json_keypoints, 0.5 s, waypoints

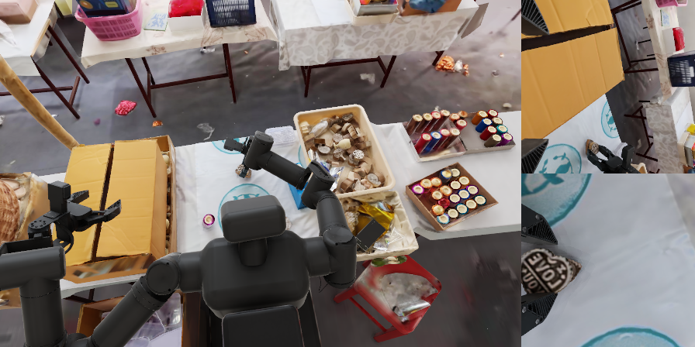R 545 19 40, 10 29 -95, 94 -34 0, 56. L 270 439 424, 75 -29 -59, -38 -93 -2, 108. Camera -193 -15 1288, 49 -3 -87, -10 -99 -2
{"right": {"points": [532.3, -15.5, 154.5, 509.1, 31.9, 40.3, 580.7, 5.9, 40.3]}, "left": {"points": [180.1, 474.2, 495.0, 245.8, 379.6, 422.5, 294.2, 498.1, 424.8]}}

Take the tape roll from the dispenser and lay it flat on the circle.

{"right": {"points": [531.3, -15.9, 151.8, 498.1, 36.3, 37.5, 591.5, 1.5, 37.9]}}
